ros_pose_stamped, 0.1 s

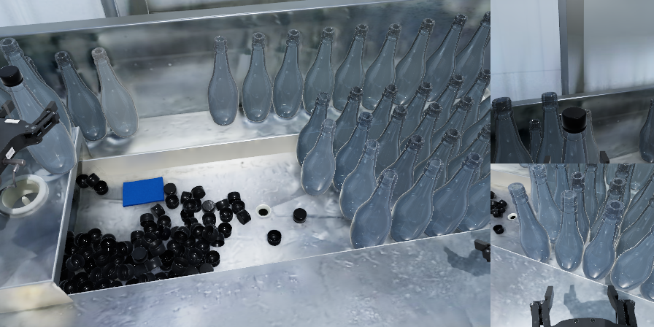R 357 -431 178, 75 30 -59, 36 -93 -1, 70. L 630 287 314, 96 -26 -10, -26 -97 0, 65. Camera 107 26 746, 63 -11 -77, -16 -99 0
right_pose: {position: {x: 0.3573, y: -0.4312, z: 0.1784}, orientation: {x: -0.877, y: -0.161, z: -0.445, w: 0.088}}
right_gripper: {position: 0.0704}
left_pose: {position: {x: 0.6300, y: 0.2874, z: 0.3139}, orientation: {x: 0.735, y: -0.096, z: 0.666, w: 0.088}}
left_gripper: {position: 0.0654}

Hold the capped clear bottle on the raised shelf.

left_pose: {position: {x: 0.6374, y: 0.2854, z: 0.3147}, orientation: {x: 0.733, y: -0.096, z: 0.667, w: 0.089}}
left_gripper: {position: 0.0643}
